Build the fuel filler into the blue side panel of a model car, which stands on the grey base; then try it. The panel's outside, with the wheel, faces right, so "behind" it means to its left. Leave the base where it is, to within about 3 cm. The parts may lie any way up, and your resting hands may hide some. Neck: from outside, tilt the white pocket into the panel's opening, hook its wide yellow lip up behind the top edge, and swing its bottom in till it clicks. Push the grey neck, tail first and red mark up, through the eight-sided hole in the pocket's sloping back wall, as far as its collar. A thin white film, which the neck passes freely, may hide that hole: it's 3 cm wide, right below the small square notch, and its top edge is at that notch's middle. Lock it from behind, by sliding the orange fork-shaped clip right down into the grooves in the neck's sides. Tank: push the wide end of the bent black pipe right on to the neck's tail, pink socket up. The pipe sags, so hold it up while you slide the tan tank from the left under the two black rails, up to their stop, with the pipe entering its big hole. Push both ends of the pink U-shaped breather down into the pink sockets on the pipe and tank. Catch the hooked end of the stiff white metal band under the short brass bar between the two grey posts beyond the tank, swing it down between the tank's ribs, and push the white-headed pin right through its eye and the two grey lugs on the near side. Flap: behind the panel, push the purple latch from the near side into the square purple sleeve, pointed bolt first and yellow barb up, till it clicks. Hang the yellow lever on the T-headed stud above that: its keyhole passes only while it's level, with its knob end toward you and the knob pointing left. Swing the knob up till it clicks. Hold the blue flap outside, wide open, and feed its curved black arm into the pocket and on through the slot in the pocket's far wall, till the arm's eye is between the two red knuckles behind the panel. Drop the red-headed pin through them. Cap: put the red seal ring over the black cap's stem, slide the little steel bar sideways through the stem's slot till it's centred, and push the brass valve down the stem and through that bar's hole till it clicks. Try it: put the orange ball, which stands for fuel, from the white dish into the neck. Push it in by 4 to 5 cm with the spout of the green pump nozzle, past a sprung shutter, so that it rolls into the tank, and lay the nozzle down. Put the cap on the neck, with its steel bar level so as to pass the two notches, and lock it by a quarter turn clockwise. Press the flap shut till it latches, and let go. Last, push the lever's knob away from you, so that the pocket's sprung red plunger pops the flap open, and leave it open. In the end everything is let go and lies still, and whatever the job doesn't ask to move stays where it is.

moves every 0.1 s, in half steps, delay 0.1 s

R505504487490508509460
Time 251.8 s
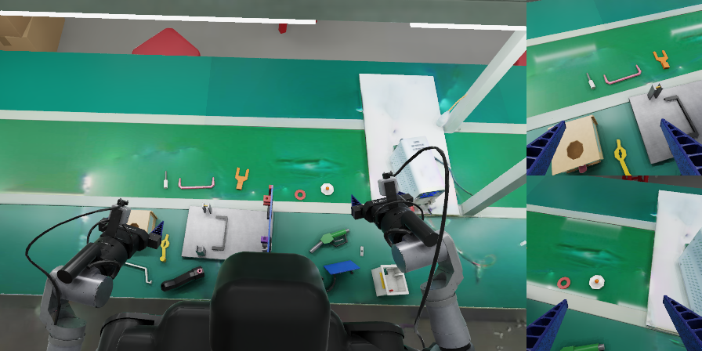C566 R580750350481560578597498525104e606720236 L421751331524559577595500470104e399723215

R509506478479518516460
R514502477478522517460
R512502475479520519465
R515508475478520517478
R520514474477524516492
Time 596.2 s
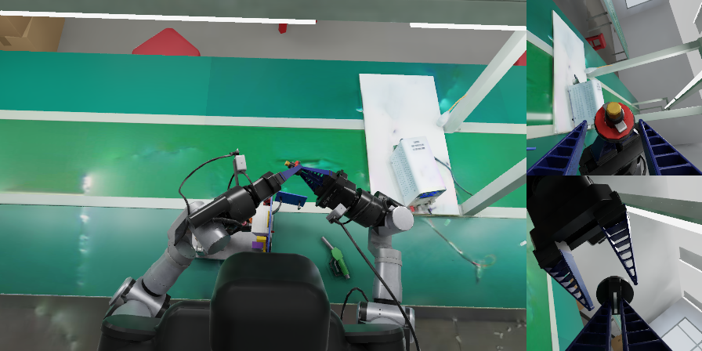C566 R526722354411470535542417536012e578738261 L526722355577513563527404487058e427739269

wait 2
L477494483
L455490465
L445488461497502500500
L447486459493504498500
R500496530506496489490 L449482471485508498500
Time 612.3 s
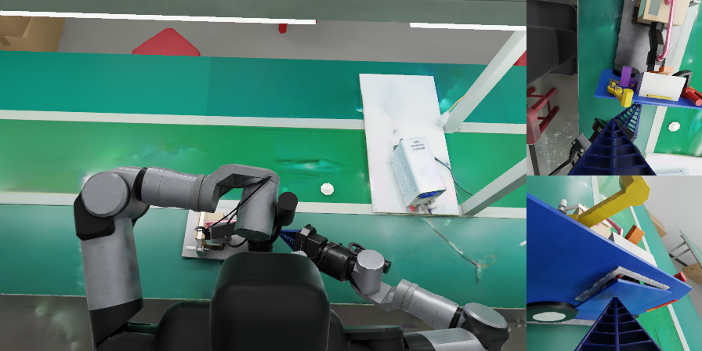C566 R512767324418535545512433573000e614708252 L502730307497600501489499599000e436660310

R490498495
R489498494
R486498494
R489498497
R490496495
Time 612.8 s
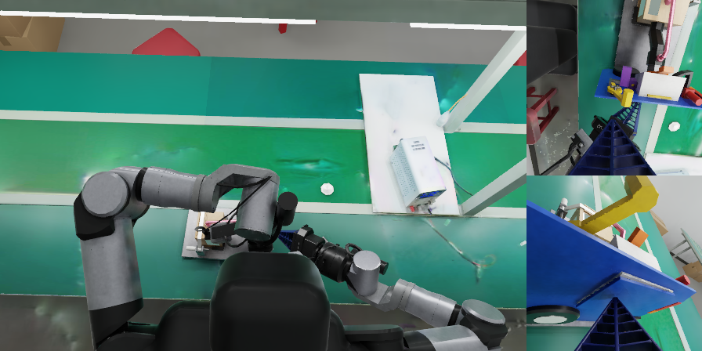C566 R511767323419536546511433573000e614706252 L502730307497600501489499599000e436660310

R500500500500500500500
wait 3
R522484485500500500540
R544470474500500500540
R551468472500500500529
R551466472500500500509
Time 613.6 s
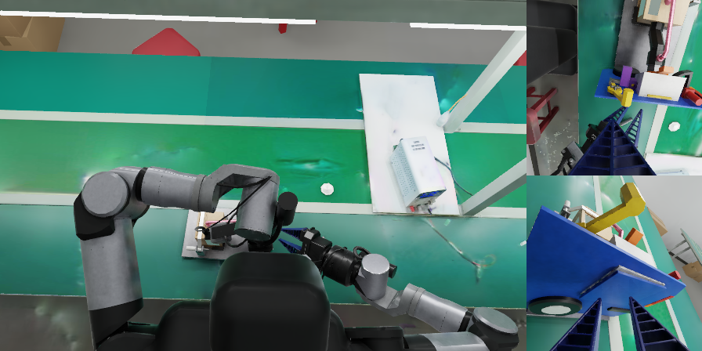C566 R518762319419536545511433573039e617702246 L502730307497600501489499599000e436660310

R554466473
R549468474
R532482484
R525484488
R526482487
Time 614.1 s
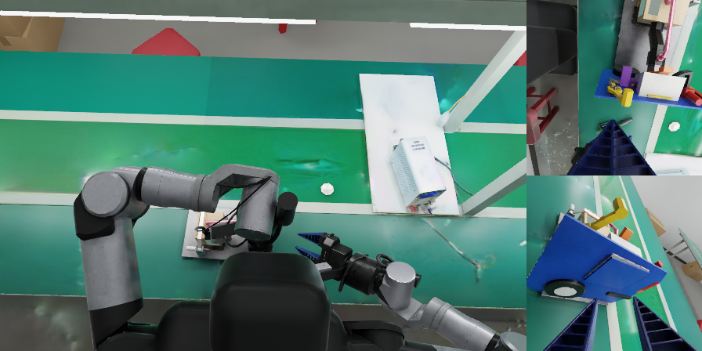C566 R528756314419536545511433573040e620692236 L502730307497600501489499599000e436660310

R526484487
R520488490
R516490491
R513492493
R512494495
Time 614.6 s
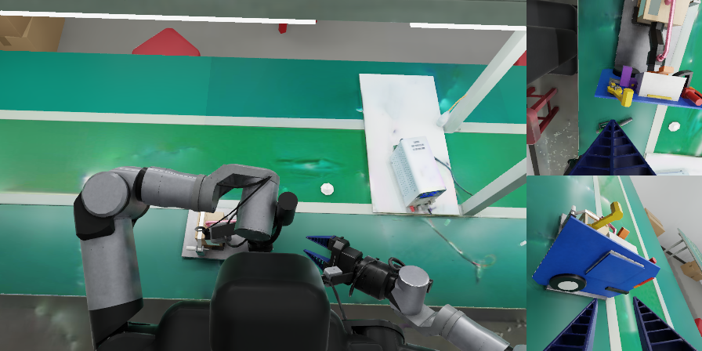C566 R533753311419536546511433573040e621688231 L502730307497600501489499599000e436660310

R509494495
R509492495
R510492493e498498483
R509494495e496502484
R504496499
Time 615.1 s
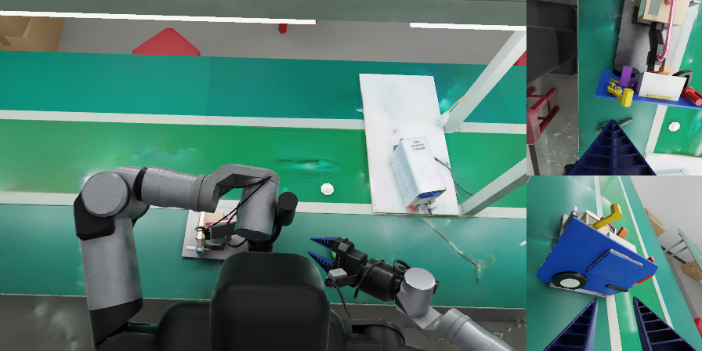C566 R535751310419536546511433573040e620686228 L502730307497600501489499599000e436660310

hold
hold
hold
L500524500
L500546500
L497554497
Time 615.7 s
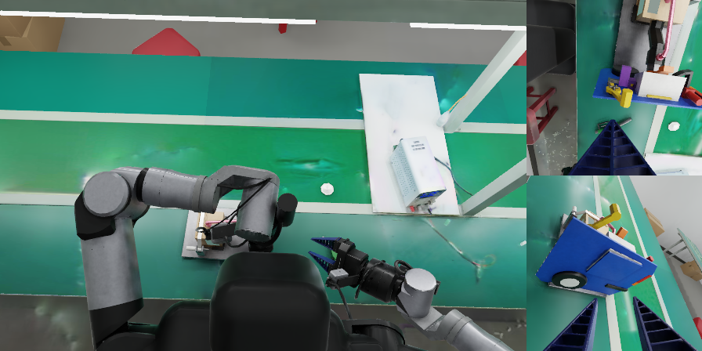C566 R535751310419536546511433573040e620686227 L502734307497600501490499599000e436661310

L496544498
L496534498
L499520499
L499518499
L500518500
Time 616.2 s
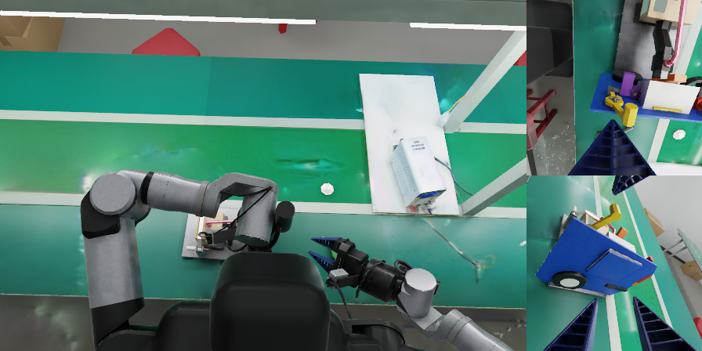C566 R535751310419536546511433573040e620686227 L501742307497600501490499599000e436666311

L499518499
L499516499
L499514499
L499512499
L500510500
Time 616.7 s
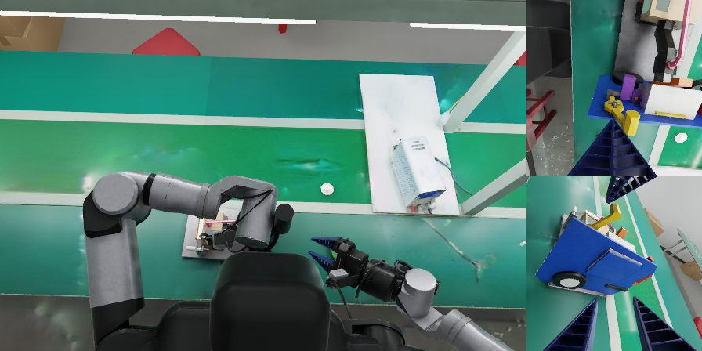C566 R535751310419536546511433573040e620686227 L501745307497600501490499599000e436668311

L500510500
L500510500
L500506500
hold
hold
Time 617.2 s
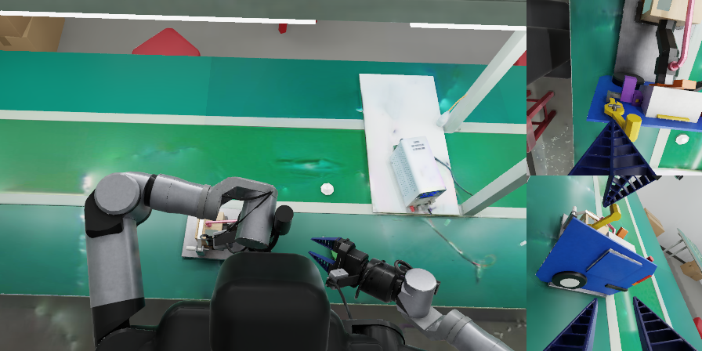C566 R535751310419536546511433573040e620686227 L501747307497600501490499599000e436669312

hold
L500502503
L501502507499500501500
L501502510
L498500507
L497502506
L498502507
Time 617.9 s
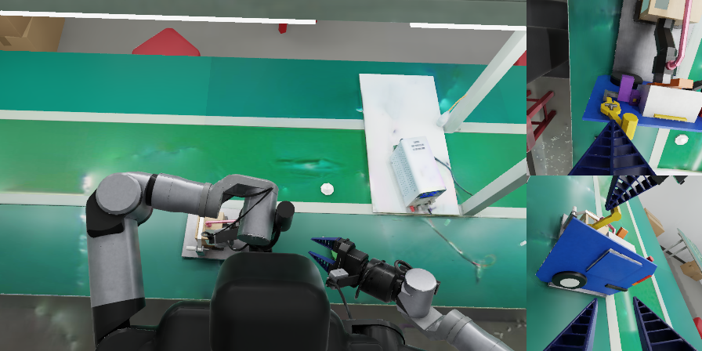C566 R535751310419536546511433573040e620686227 L502747309497600500490500599000e437669312

L500502508
L498502510
L498504510
L498504510
L500502508
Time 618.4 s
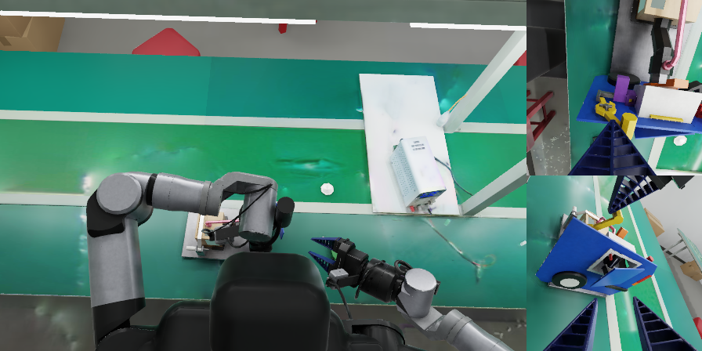C566 R535751310419536546511433573040e620686227 L502748311496600500490500599000e437669312

L500502508
L500502508
L498502504
L498502504
L500500500
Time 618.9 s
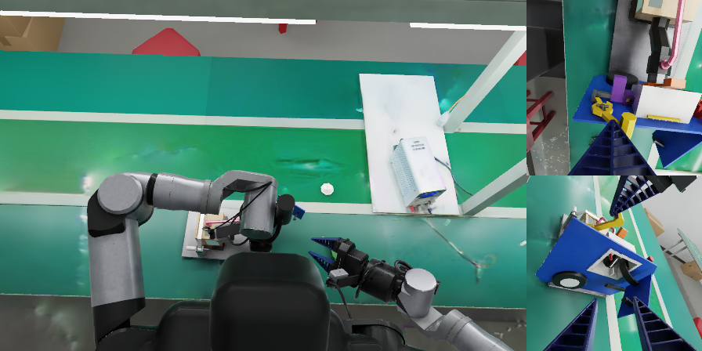C566 R535751310419536546511433573040e620686227 L502748312496600500490500599000e437670312

hold
hold
hold
L496496487
L494494473
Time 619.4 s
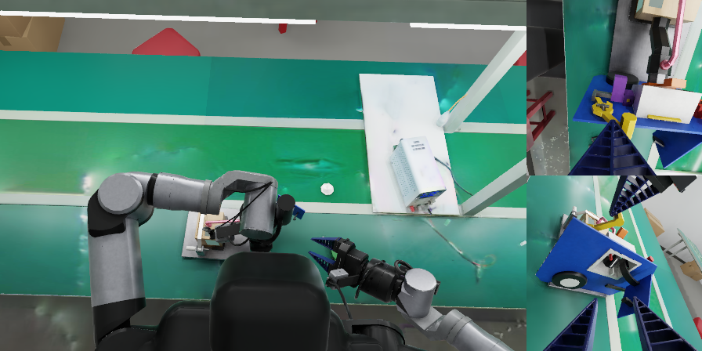C566 R535751310419536546511433573040e620686227 L502748311496600500489500599000e437669312

L497470476499502499540
L499448484499502499540
L502424496501500499529
L504412499501500499510
L507406505
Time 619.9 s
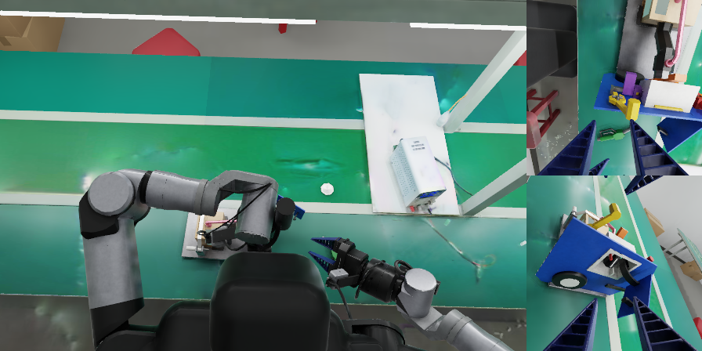C566 R535751310419536546511433573040e620686227 L501734306497600499490501599039e436663310

L504406504
L504444504
L503484503
hold
hold
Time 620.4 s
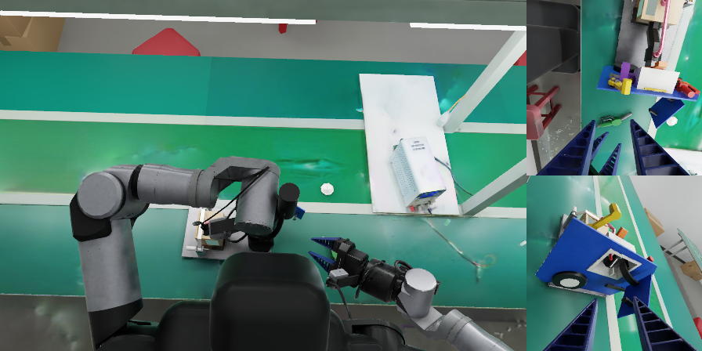C566 R535751310419536546511433573040e620686227 L502722307497600500490500599039e437656309

hold
hold
hold
hold
hold
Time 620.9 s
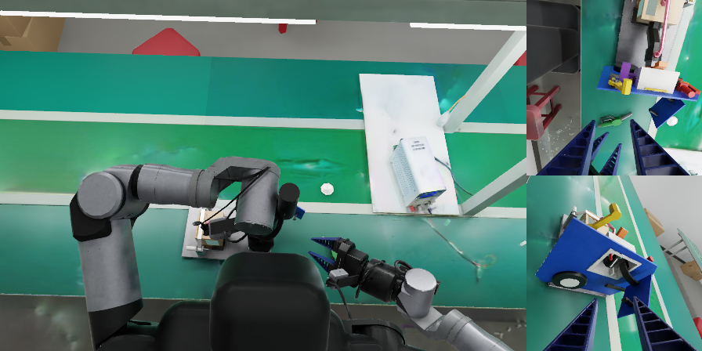C566 R535751310419536546511433573040e620686227 L502722307497600500490500599039e437656309

hold
hold
hold
hold
hold
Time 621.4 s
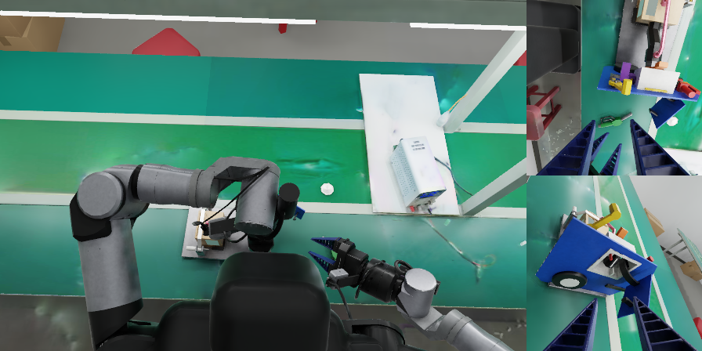C566 R535751310419536546511433573040e620686227 L502722307497600500490500599039e437656309

done
